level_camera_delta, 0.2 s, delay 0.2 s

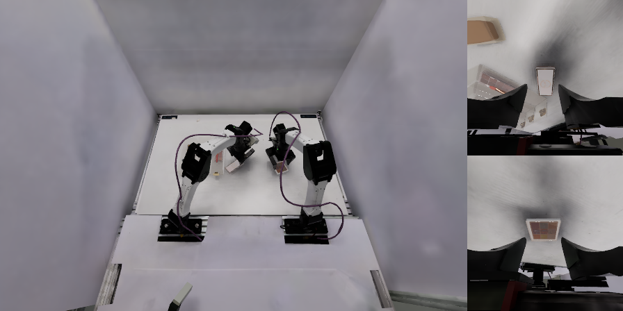R 249 929 529, -1 100 5, 94 -1 34, 81. L 2 909 563, 17 97 15, 63 1 -78, 71. Camera 966, -2 84 54, 100 2 0

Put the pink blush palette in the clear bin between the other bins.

R500500500500500500501 L510521503498501502499
